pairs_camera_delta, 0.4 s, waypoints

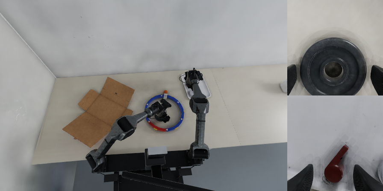R 381 -97 1241, 18 24 96, 28 92 -28, 54. L 130 147 1111, 19 32 93, 70 62 -36, 100. Camera 1070, 0 -49 -87

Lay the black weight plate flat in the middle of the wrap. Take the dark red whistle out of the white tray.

R: position x=+1 y=+4 z=+10 rotation rx=+0.5 ry=+0.3 rz=-0.7 grip=-1 | L: position x=-1 y=+6 z=+12 rotation rx=+0.4 ry=+0.0 rz=+0.0 grip=-40
